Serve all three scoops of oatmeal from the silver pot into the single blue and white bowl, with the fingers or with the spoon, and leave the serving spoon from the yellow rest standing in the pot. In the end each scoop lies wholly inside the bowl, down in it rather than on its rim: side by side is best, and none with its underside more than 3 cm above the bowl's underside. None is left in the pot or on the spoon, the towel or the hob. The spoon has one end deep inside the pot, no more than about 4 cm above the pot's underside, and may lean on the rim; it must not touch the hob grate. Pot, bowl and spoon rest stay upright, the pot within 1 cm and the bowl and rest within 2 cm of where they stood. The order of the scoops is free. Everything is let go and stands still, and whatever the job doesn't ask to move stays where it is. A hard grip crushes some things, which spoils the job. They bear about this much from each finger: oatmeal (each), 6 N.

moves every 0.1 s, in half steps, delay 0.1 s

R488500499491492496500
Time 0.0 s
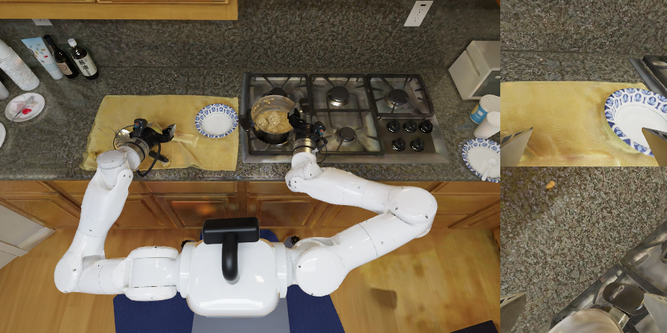C561 R555713432513509599575564484085e607678317 L422723425523541588597487481086e380725289

R479498497481484489500
R476488497480482488500
R472486498478480489500
R470486498476478488500
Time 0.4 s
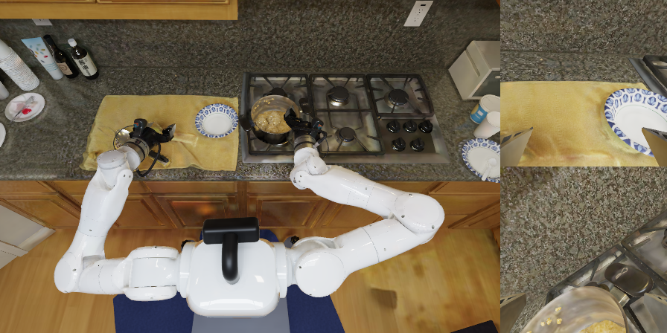C561 R547715431499529596585551486085e609677312 L422723425523541588597487481086e380725289

R473482500478478487500
R473482500478478487500
R473484500478478487500
R469482500478478487500
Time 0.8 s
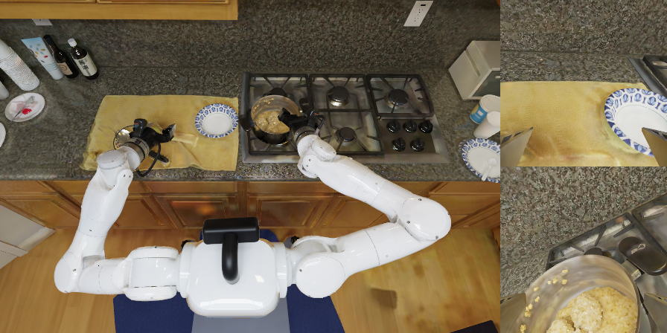C561 R542714430488545588591541491085e608674311 L422723425523541588597487481086e380725289

R469484500477478485500
R470484502477478485500
R468486503477478485500
R467486501477478485500
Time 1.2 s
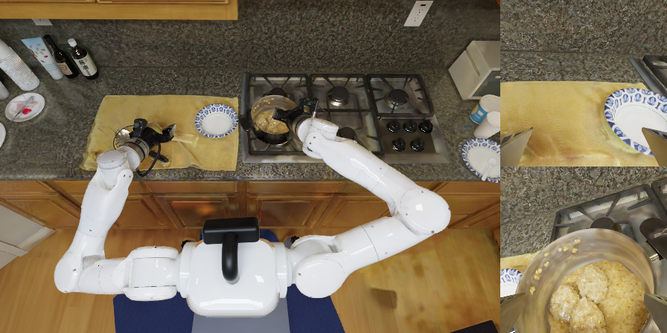C561 R536714429480563575595530500085e604666316 L422723425523541588597487481086e380725289

R467486501477476485500
R467486501477476485500
R470488502477478485500
R479490504487488491500
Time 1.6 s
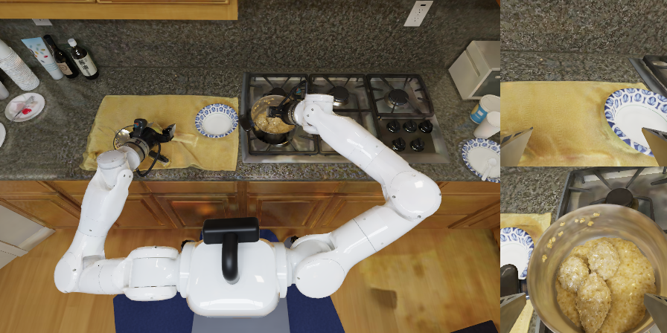C561 R529712428476578557597520513085e596658323 L422723425523541588597487481086e380725289

R482494505487490493500
R481500498484486490500
R479496502487488493500
R483496502491492496500
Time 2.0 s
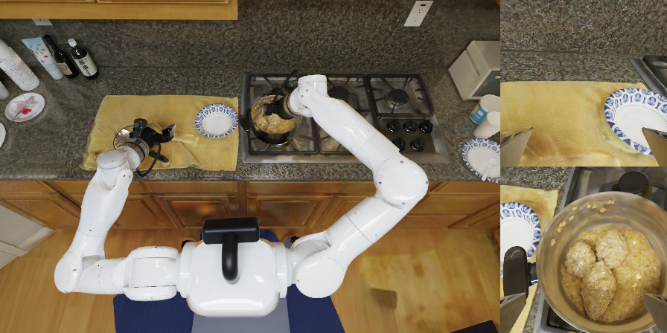C561 R526712428477585547597516519085e588653328 L422723425523541588597487481086e380725289

R487498500491492496500
R484498499490490494500
R482498500489490492500
R482498500490490494500
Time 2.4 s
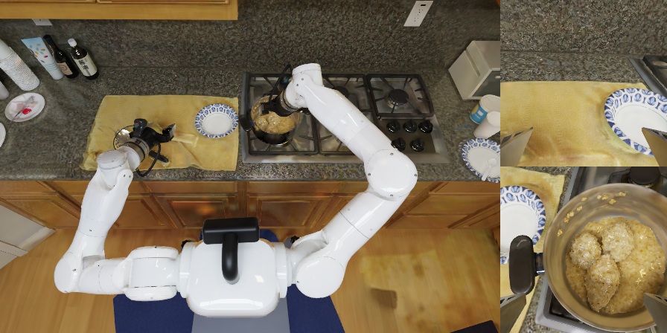C561 R524711427478589539596513524085e584651331 L422723425523541588597487481086e380725289

R489498501494496496500
Re484484499
hold
hold
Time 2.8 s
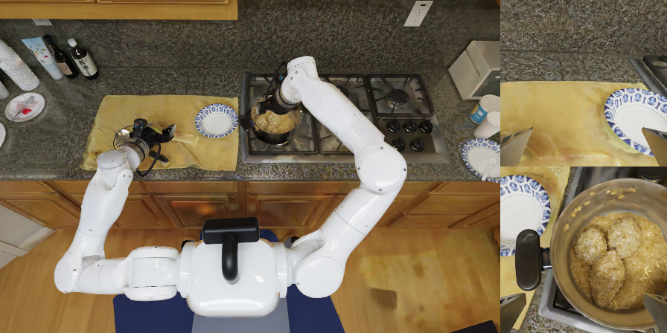C561 R522711427478591536596513526085e579648333 L422723425523541588597487481086e380725289

hold
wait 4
R504514516501510497495
R505530531500522496495
R508546541499528494490
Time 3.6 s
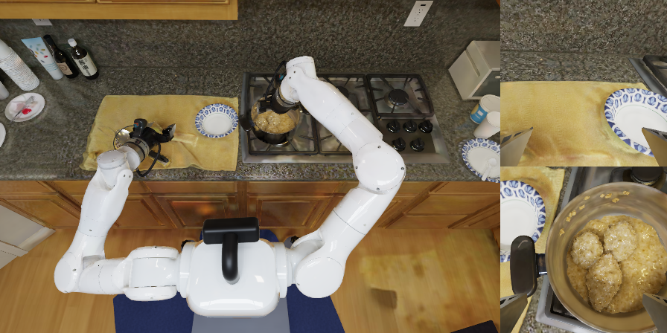C561 R523714432484590539598511515079e576650336 L422723425523541588597487481086e380725289

R510552546498532492492
R510554546498534492489
R500552545500534496492
R497552547499534498489
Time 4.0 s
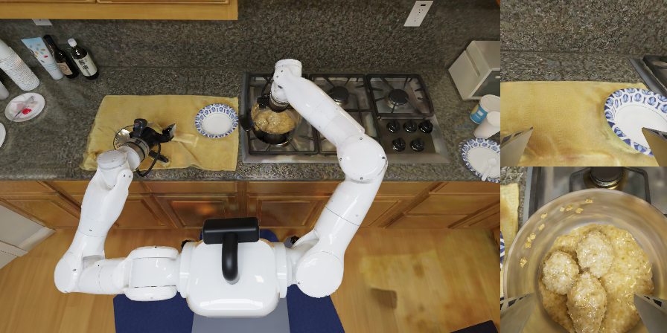C561 R526724441498591542600506492067e569655344 L422723425523541588597487481086e380725289

R501550547499532494492
R501556538497526495489
R499554530498520496492
R503548523499516498500e475552526
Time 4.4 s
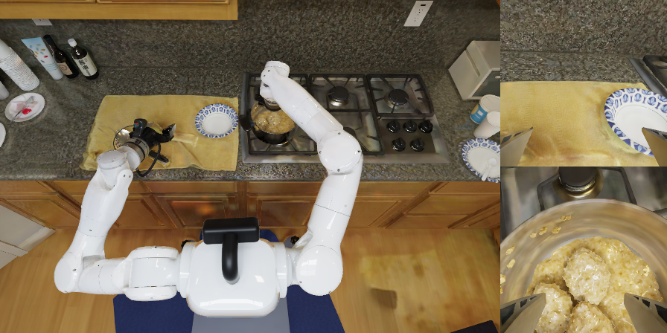C561 R527735450511591540596501471053e560665352 L422723425523541588597487481086e380725289

R504536516499512498500e484552522
R497532508498508501500
R497526504
R501524502
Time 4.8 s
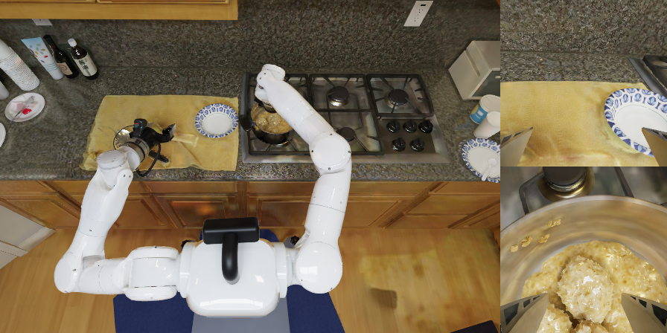C561 R528740452513591540594501467052e558671355 L422723425523541588597487481086e380725289

R503522501e504532507
R503520501e504534507
R497520499497502504500
R503516501
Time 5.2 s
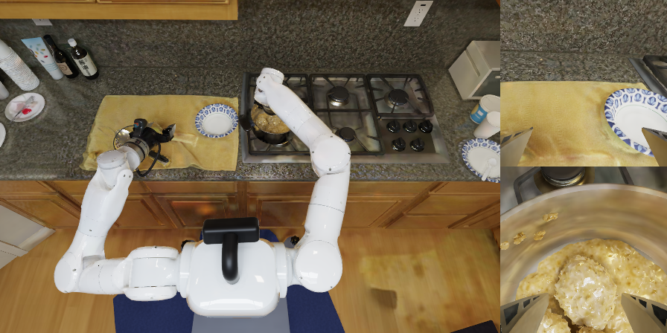C561 R528744453514591539594500466052e558675356 L422723425523541588597487481086e380725289

R503516501
R500512500
R500506500e497514504
Re497512504
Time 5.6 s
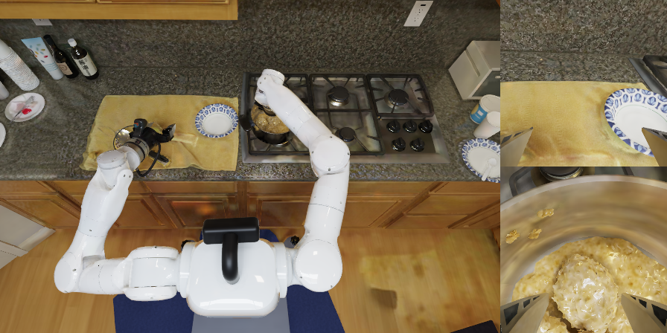C561 R529745453514591539594500466052e558676356 L422723425523541588597487481086e380725289

R499504498
hold
hold
hold
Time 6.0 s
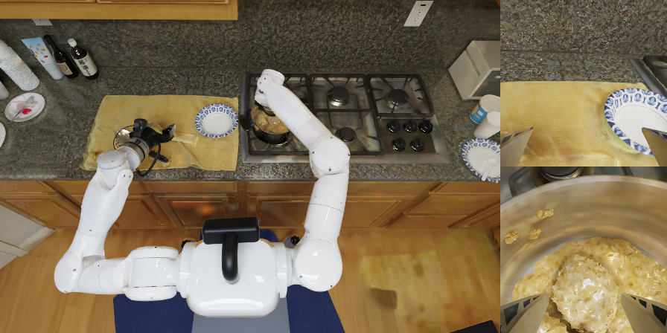C561 R528745453514591539594500466052e558678356 L422723425523541588597487481086e380725289

hold
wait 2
R501516502
R501530502
R501528502
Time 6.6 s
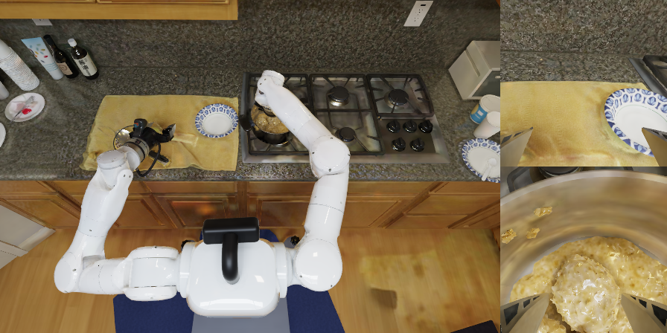C561 R528749453513591539594501466052e559679357 L422723425523541588597487481086e380725289

R503522501
R503520501
R500520500
R502514499e495518503
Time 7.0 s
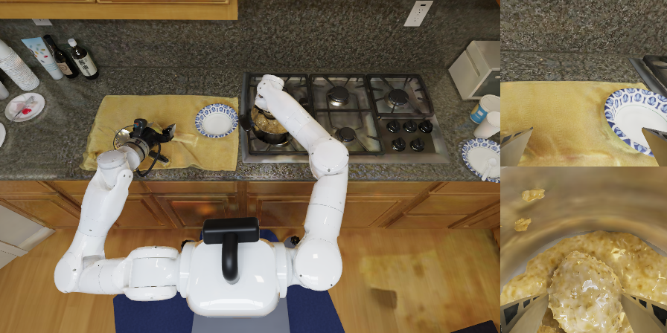C561 R529752453514591539594500466052e559681357 L422723425523541588597487481086e380725289

R503512501e495518503
R497514499
R498512501
R500510500499502498495
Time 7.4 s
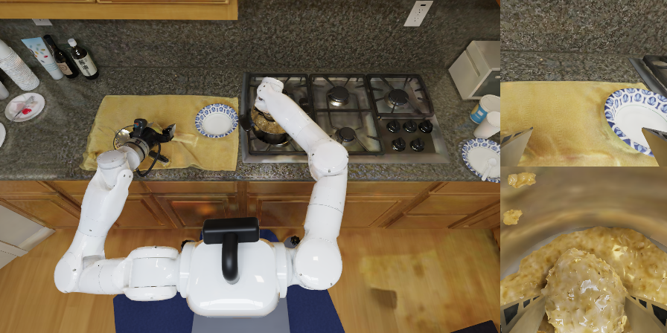C561 R529755453514591539594500466051e559683357 L422723425523541588597487481086e380725289

R500508500499502498495
R497506499500500500495
R498502501500500500495
R500502500500500500495
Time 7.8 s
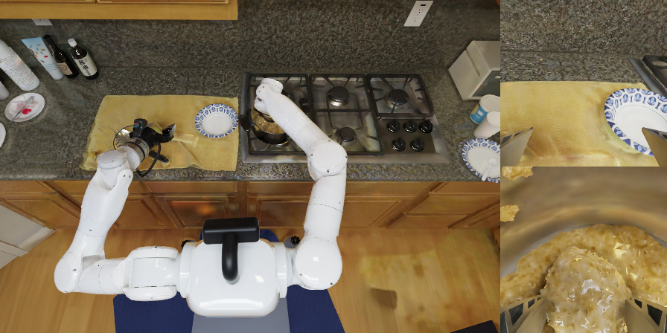C561 R529755453514591538594500465044e558684357 L422723425523541588597487481086e380725289

R500502500500500500495
R500502500500498500495
R500500500500500500495
R502500499500500500495
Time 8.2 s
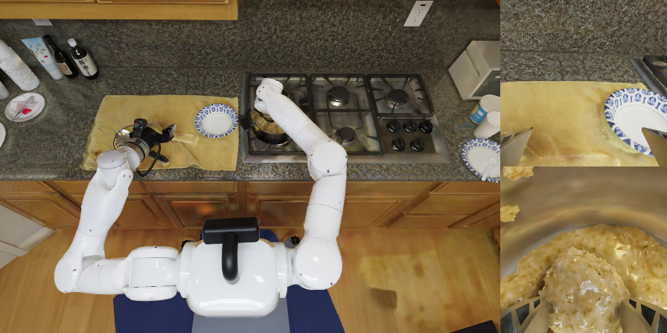C561 R529755453514591539594500466039e558684357 L422723425523541588597487481086e380725289

R500500500500500500495
R500500500500500500495
hold
hold
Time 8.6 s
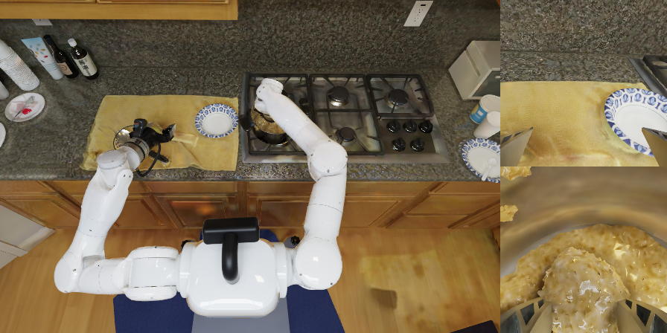C561 R529755453514591539594500466035e559683357 L422723425523541588597487481086e380725289

hold
R499478498
R498454496
R495424498
R493408499504498503500
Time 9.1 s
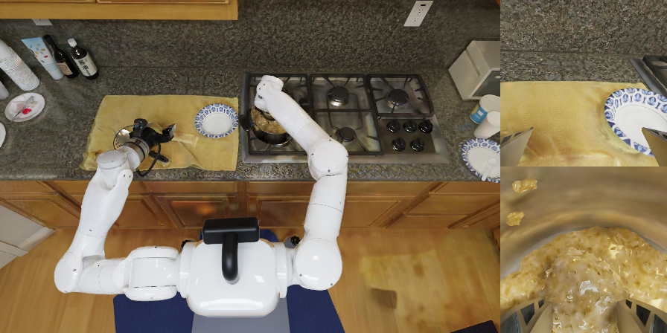C561 R528746452514591538594500466035e559679356 L422723425523541588597487481086e380725289

R488400499507498505500
R487400497507498505500
R488404499505498506500
R488408499505498506500
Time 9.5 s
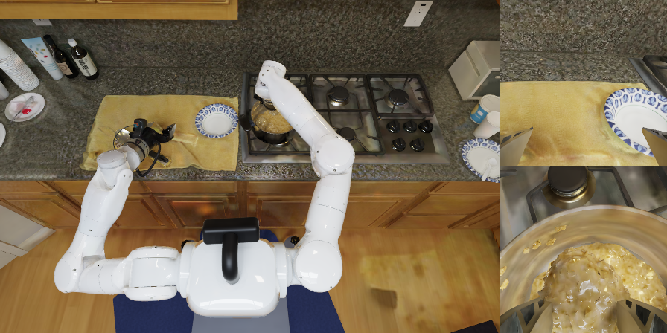C561 R527729451511591541594504467035e560673355 L422723425523541588597487481086e380725289

R493444499505498504500
R492478502
R498496501
hold
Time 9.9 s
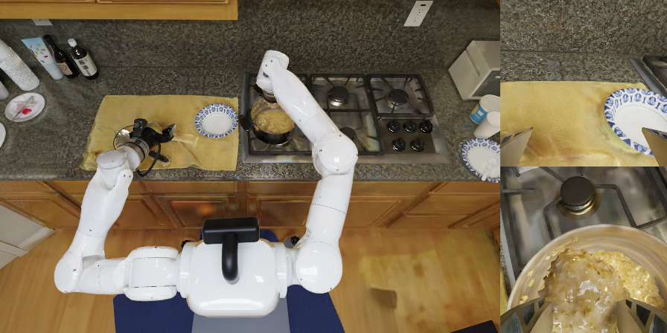C561 R526722451509590543595506468035e559670354 L422723425523541588597487481086e380725289

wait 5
R468500498502498504500
R438500498504498507500
R427502497504494507500
R428506496504494507500
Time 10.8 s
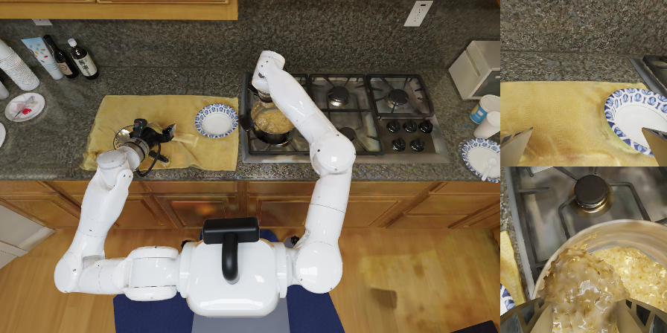C561 R517722451504589545595511470035e557670355 L422723425523541588597487481086e380725289

R427506497505496509500
R422506497505494509500
R450506499503496505500
R452508498502496504500
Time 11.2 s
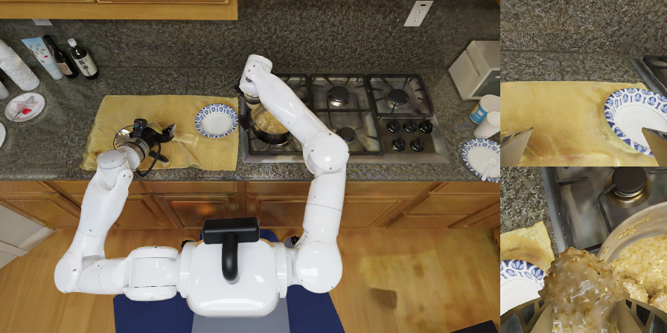C561 R503722451498588547595517473035e553671356 L422723425523541588597487481086e380725289

R438508498504496507500
R422510497505494509500e471522510
R452508498502496504500e479522508
R449516497501496506500
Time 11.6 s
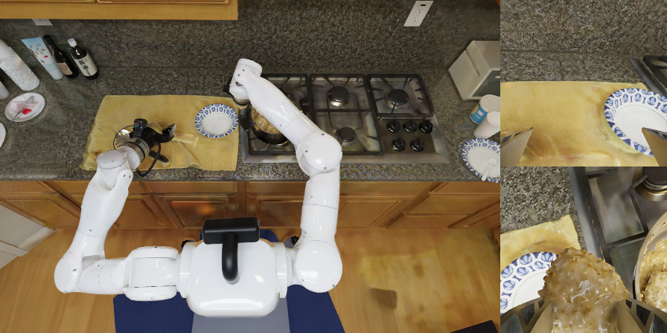C561 R492724451492587549595522476035e549673357 L422723425523541588597487481086e380725289

R440522501502496508500
R428528499502494508500
R453518501503496505500
R458526501503498505500
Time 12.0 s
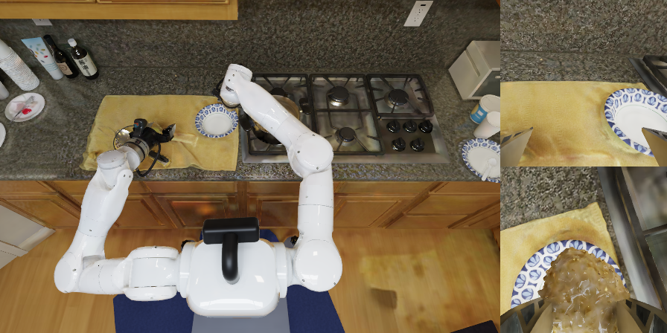C561 R480727451486585550594528479035e544676358 L422723425523541588597487481086e380725289

R450536503504498507500
R437546501503494505500
R462532501
R467538501502498504500e481532503
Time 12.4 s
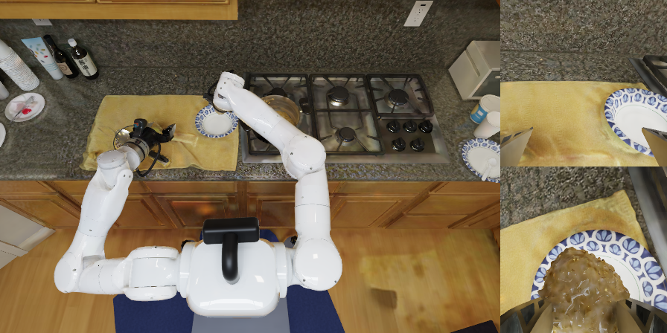C561 R470733452481583552593532482035e540681359 L422723425523541588597487481086e380725289

R461550507503498505500e481538503
R448564500499496507500
R467538501
R483546502501498502500
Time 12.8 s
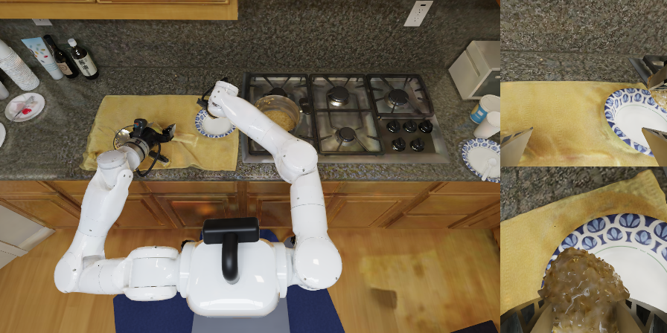C561 R462742453477582552592536484035e536686359 L422723425523541588597487481086e380725289

R485554505
R487562500
R486548503
R492532502500500500500
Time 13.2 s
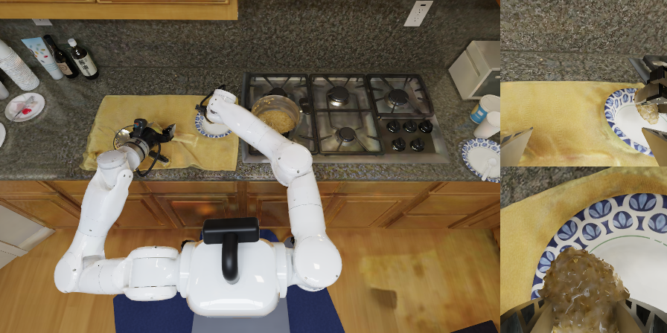C561 R459752454475581553591538485035e534690359 L422723425523541588597487481086e380725289

R496528500
R498526501
R500526500
R500522500
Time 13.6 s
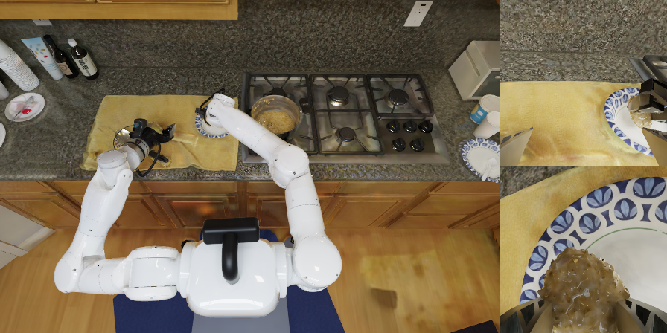C561 R459756454475581553591538485035e532692359 L422723425523541588597487481086e380725289

R501520502
R500518500
R500518500
R498516501
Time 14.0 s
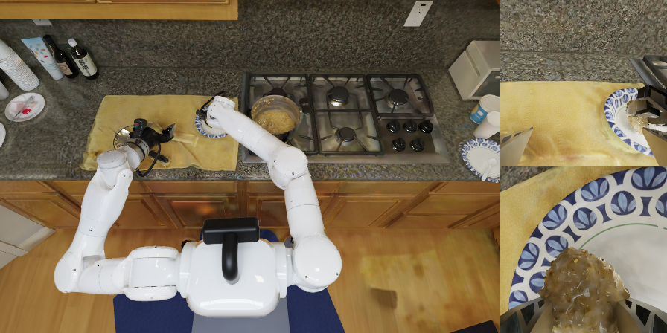C561 R459759455475581553591538485035e532694358 L422723425523541588597487481086e380725289

R500510500502500499514
R499506498502500499514
R502506499500500500508
R504506500
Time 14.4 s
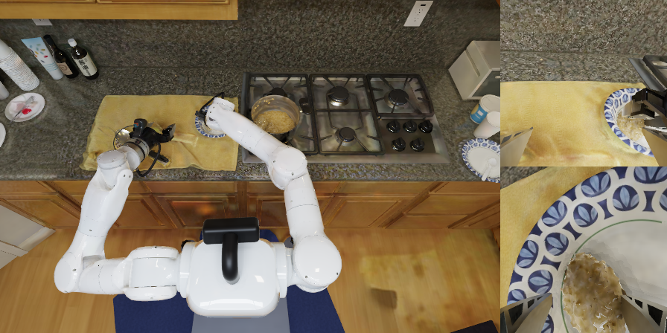C561 R458760454475581553591538485048e532694358 L422723425523541588597487481086e380725289

R504504500
R503504501
R502504499
hold
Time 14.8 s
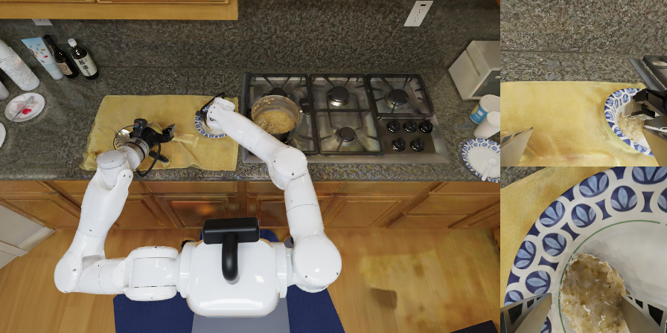C561 R458760454475581553591538485048e532694358 L422723425523541588597487481086e380725289

hold
hold
hold
R504466498
R506430495500498500500
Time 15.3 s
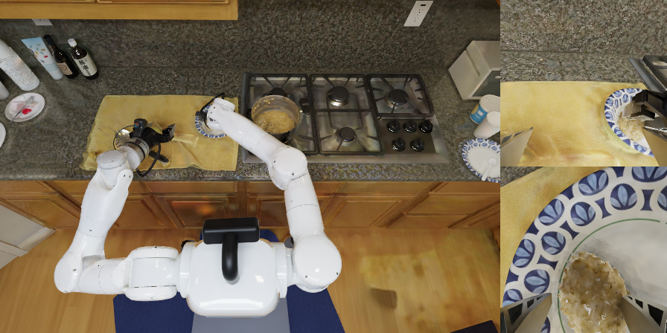C561 R459759454476581553592537484048e533693359 L422723425523541588597487481086e380725289

R513396495504490498500
R526390494505482497500
R545400495507474496510
R558414495508468494510
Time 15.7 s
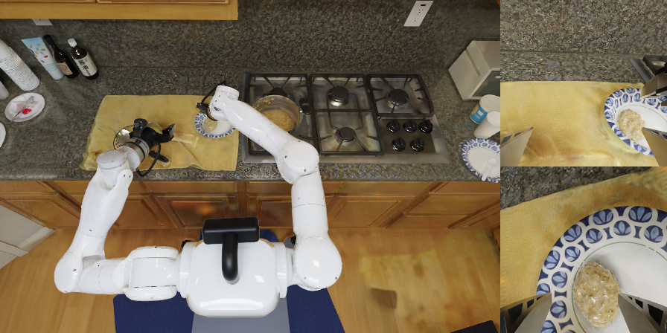C561 R464740452472581552594534498052e542685359 L422723425523541588597487481086e380725289

R563426497510468493506
R562430498510466493500
R563442497509466491500
R564448499510468493500
